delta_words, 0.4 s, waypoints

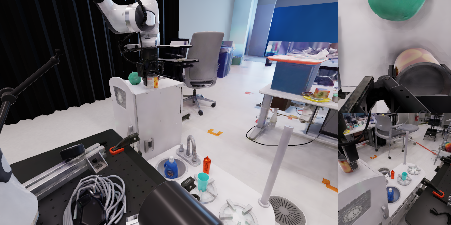R -86 220 801, 0 100 -3, 73 2 69, 66. Camera 619, 0 43 90, 100 0 0

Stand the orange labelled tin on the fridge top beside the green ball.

R left 1 up 1 away 8 tipaway 2 cw 1 open 22
